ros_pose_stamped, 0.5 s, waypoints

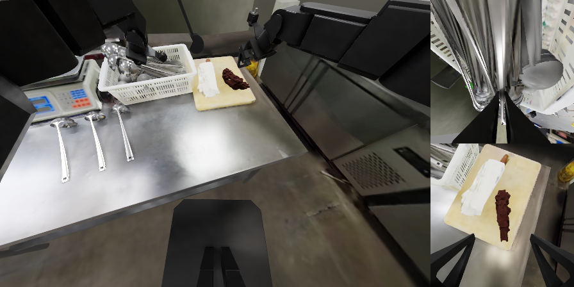R 766 -111 177, 47 32 -82, 58 -81 1, 99. L 788 371 156, 35 51 -78, -91 0 -41, 9. Base. Camera 215 24 437, 50 0 -86, 1 -100 1
right_pose: {position: {x: 0.7661, y: -0.1109, z: 0.1771}, orientation: {x: -0.909, y: -0.294, z: -0.284, w: 0.084}}
right_gripper: {position: 0.0991}
left_pose: {position: {x: 0.7877, y: 0.3715, z: 0.1557}, orientation: {x: -0.707, y: 0.626, z: 0.039, w: 0.328}}
left_gripper: {position: 0.0089}
base: {forward: 0.0000, left: 0.0000, turn_left: 0.000}

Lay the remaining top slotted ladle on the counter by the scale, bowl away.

right_pose: {position: {x: 0.7661, y: -0.1109, z: 0.1770}, orientation: {x: -0.909, y: -0.294, z: -0.283, w: 0.084}}
right_gripper: {position: 0.1000}
left_pose: {position: {x: 0.7529, y: 0.4060, z: 0.2500}, orientation: {x: -0.684, y: 0.615, z: -0.071, w: 0.386}}
left_gripper: {position: 0.0000}
